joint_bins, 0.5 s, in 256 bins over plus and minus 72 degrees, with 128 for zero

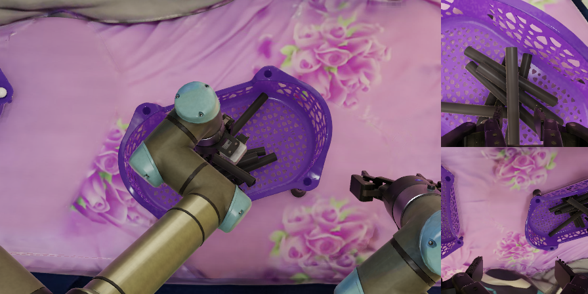R joints 45 -126 110 -95 -71 -41, 375 -292 439, 45 1 -89, 0 100 1, 88. L joints 54 -79 113 -126 -97 -94, 471 12 128, -5 -10 -99, -85 53 -1, 42. Camera 150 -24 1433, 25 2 -97, 7 -100 0

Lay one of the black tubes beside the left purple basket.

128 128 128 128 128 128 255 128 129 128 128 128 126 122
